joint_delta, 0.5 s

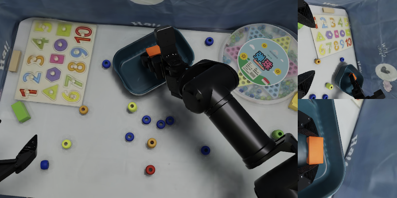R joints -39 -11 50 -74 -50 42 -25, 583 31 25, 63 28 -72, 41 -91 0, 60. L joints 57 8 49 -161 27 48 -33, 267 333 222, 78 -22 -59, -28 -96 -2, 92. Camera 193 16 878, 25 2 -97, 10 -100 0

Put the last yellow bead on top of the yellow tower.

R486489531508475477497513
